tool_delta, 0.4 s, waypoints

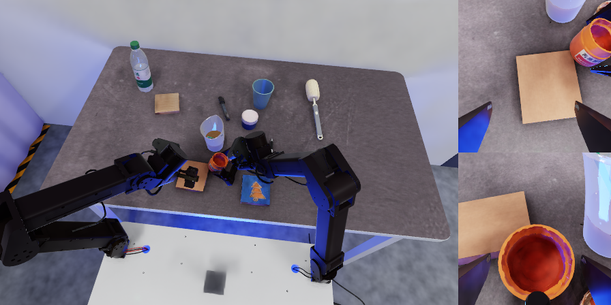R -14 846 477, -80 55 23, 34 11 93, 87. L -141 764 404, 16 83 54, 96 0 -29, 79. Camera 879, 2 85 53, 100 -3 0

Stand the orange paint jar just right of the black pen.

R500500504499501500431 L500500500500500500501
